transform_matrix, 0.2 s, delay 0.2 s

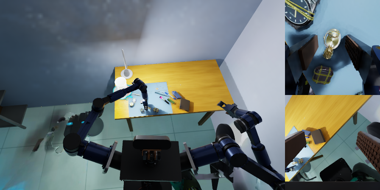R 318 -513 339, 54 0 -84, -56 -74 -36, 75. L 471 18 20, -1 -8 -100, 100 -4 -1, 43. Camera -151 23 1332, 50 3 -87, 2 -100 -2
right matrix: 0.625 -0.561 0.542 0.318 -0.668 -0.744 0.000 -0.513 0.403 -0.363 -0.840 0.339; gripper: 0.075
left matrix: 0.038 0.999 -0.013 0.471 0.996 -0.039 -0.084 0.018 -0.084 -0.010 -0.996 0.020; gripper: 0.043

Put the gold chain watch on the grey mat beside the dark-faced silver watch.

right matrix: 0.625 -0.561 0.543 0.318 -0.668 -0.744 0.000 -0.513 0.404 -0.363 -0.839 0.339
left matrix: 0.039 0.999 -0.012 0.470 0.996 -0.040 -0.083 0.018 -0.083 -0.009 -0.996 0.019; gripper: 0.028
